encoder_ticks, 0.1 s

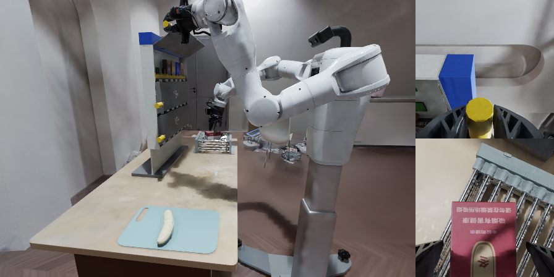R joints 17 -35 -46 -70 81 43 29, 510 -390 134, 23 12 -96, 49 -87 1, 75. L joints 25 -91 -94 -95 -118 14 74, 610 90 636, 87 -50 -1, 1 0 100, 20. Camera 317 903 447, 17 -95 -27, -98 -17 0
2238,1652,1526,1249,2964,2538,2377,75,2337,1009,974,965,711,2213,2889,20

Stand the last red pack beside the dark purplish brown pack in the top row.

2224,1644,1526,1257,2970,2531,2373,75,2337,1009,974,965,711,2213,2889,16
